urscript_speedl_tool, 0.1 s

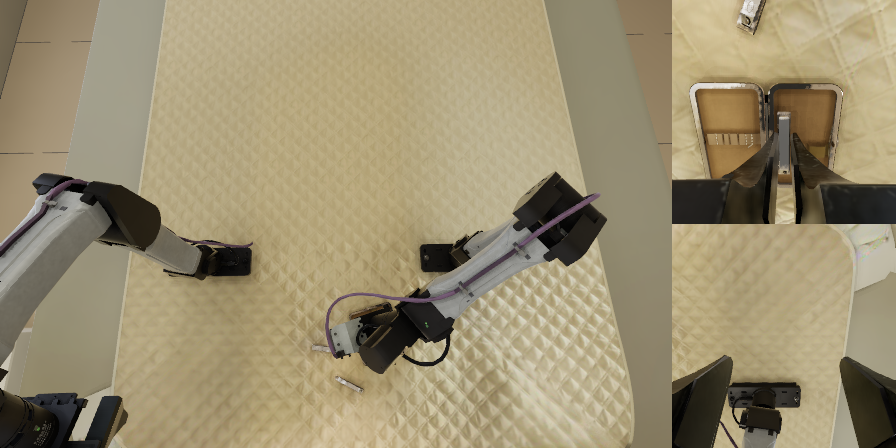R -351 532 -148, -1 88 -47, -100 -2 -3, 87. L 81 818 -32, -45 88 -14, -30 0 95, 9. Camera 852, 0 97 26, 100 0 0

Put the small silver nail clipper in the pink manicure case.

speedl(in_tool([0.000, 0.000, 0.000, 0.00, 0.00, 0.00]), a=5) # right
rq_move(0) # right
speedl(in_tool([-0.019, 0.003, 0.021, -0.02, -0.08, -0.01]), a=5) # left
rq_move(255) # left
